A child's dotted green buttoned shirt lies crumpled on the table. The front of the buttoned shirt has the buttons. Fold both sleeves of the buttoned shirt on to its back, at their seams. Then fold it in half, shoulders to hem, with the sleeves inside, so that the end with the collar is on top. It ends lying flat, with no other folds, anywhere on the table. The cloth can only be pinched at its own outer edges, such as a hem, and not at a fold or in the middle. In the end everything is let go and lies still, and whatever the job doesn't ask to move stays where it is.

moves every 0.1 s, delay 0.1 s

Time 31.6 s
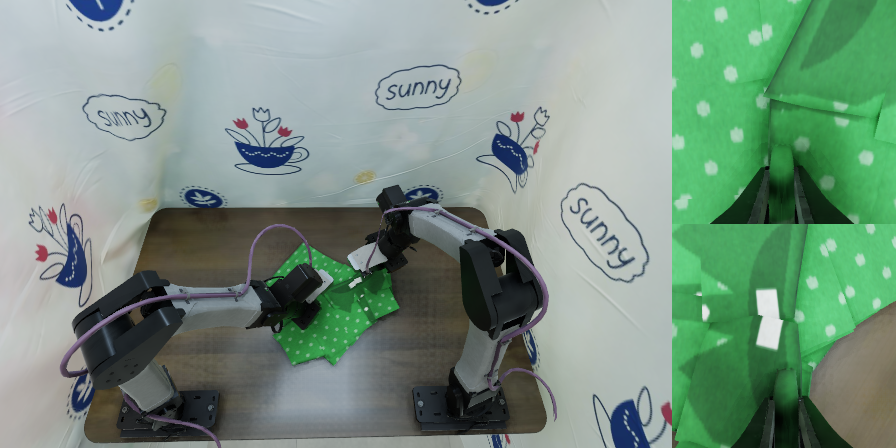C557 R526709351465593495449485585011 L490718330533588535573500431011

hold
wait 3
R500493499500499505490 L500486500505502504490
R500486498501499511490 L500472499511504508490
R499479497502498517490 L498460500516506512490
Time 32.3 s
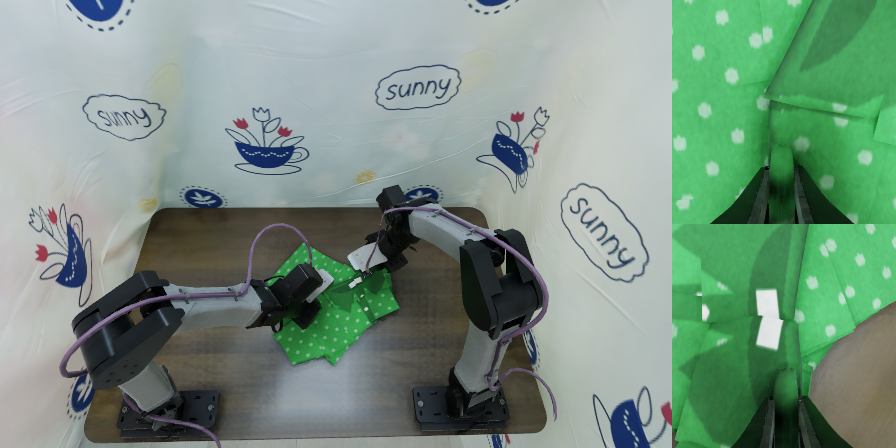C557 R526709350463593495450485585011 L491715331532587537572503431011

R498472497503498521490 L495456499518507514490
R495463499506498523490 L488458501517506518490
R491459499508498524490 L483460502515506520490
R489457497509499523490 L481457503513506522490
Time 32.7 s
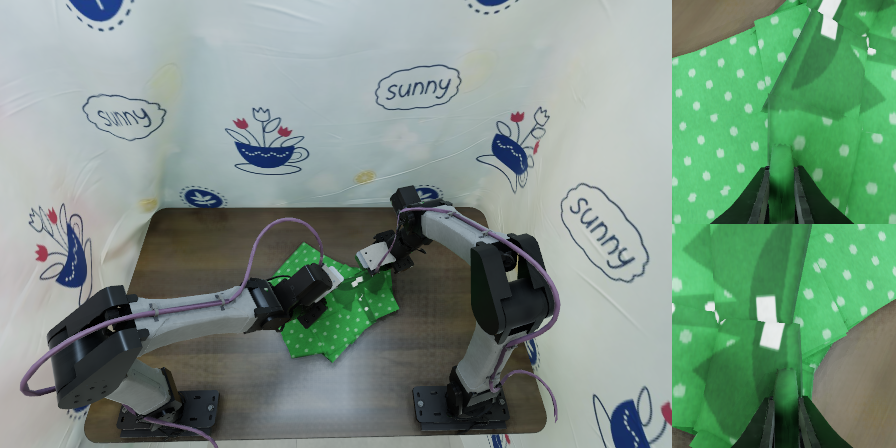C557 R528704349451587495453479586011 L493701330530583548565518427011

R487456497510501523490 L480454504511507524490
R487454497511503522490 L479452504509508525490
R487453498511504522490 L478452502508509526490
R487453499510505522490 L476453501507510526490
